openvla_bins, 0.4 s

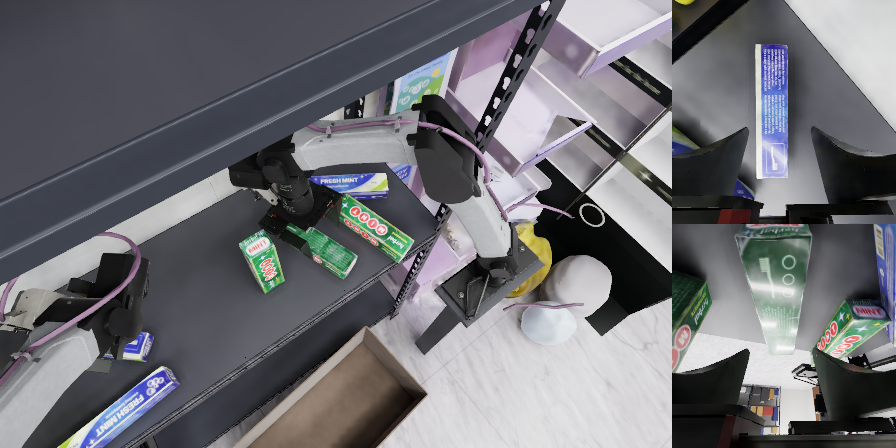R -32 27 808, 9 54 84, 57 -72 40, 86. L -423 191 716, -75 18 63, 11 -91 40, 84. Camera 795, 0 -47 -88

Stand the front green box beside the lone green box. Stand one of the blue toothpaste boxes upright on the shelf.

131 139 147 127 131 126 255 116 138 148 127 128 127 251
